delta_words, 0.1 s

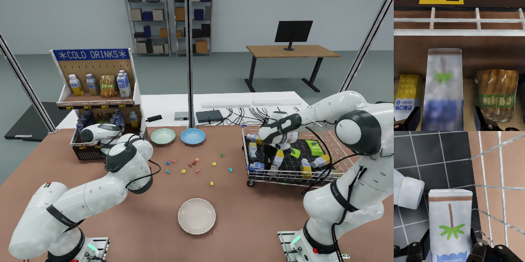R 396 859 745, -5 98 -21, -26 -21 -94, 55. L -565 766 1042, -5 50 86, -100 -2 -5, 76. Camera 996, 0 61 79, 100 0 0

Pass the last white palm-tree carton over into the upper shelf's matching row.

R right 0 close 41 L right 5 up 36 near 58 tipaway 0 open 1
